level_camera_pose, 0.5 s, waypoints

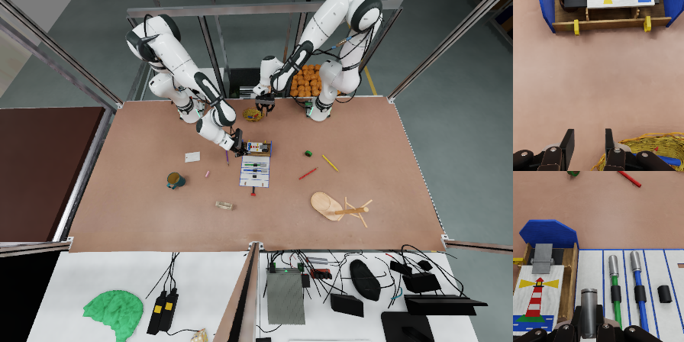R -90 908 456, 61 79 -3, -5 0 -100, 17. L 37 909 767, -6 96 -27, -99 -2 14, 34. Camera 1039, -2 94 33, 100 2 0
R478727364561579497495500400017 L509727442494596473401498514034

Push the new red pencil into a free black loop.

R477727364561579497495500400000 L529722411512597479414499449034
